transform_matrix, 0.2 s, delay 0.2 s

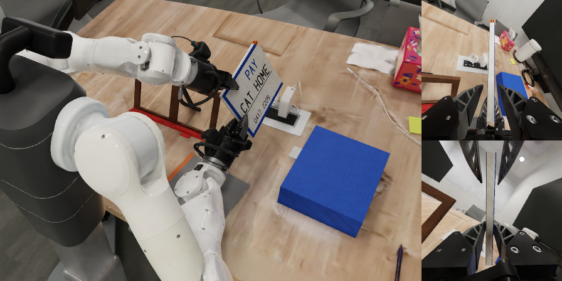R 423 -247 182, 98 -1 21, -11 -87 49, 12. L 430 -199 267, 64 -44 -63, -11 -86 50, 32. Camera -346 -552 1009, 59 31 -74, 47 -88 0
right matrix: -0.177 -0.111 0.978 0.423 0.501 -0.866 -0.007 -0.247 0.847 0.488 0.209 0.182; gripper: 0.012
left matrix: 0.760 -0.105 0.641 0.430 0.252 -0.862 -0.441 -0.199 0.599 0.497 -0.629 0.267; gripper: 0.032

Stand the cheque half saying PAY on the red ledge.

right matrix: -0.178 -0.110 0.978 0.423 0.500 -0.866 -0.007 -0.247 0.848 0.487 0.209 0.182; gripper: 0.000
left matrix: 0.757 -0.104 0.645 0.433 0.251 -0.865 -0.434 -0.200 0.604 0.490 -0.629 0.264; gripper: 0.000
